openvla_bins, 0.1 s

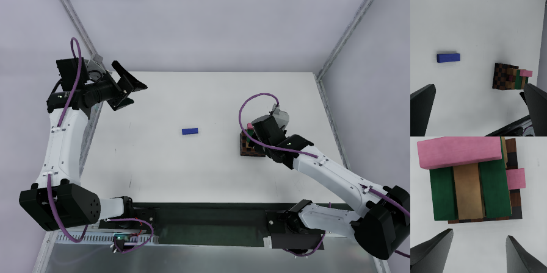R 215 27 813, 11 -23 97, 95 30 -3, 56. L -236 -149 715, 44 -40 80, 68 -43 -59, 92. Camera 852, -1 -48 -88

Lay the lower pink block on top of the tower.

133 128 127 123 128 142 155 128 128 128 128 128 128 255
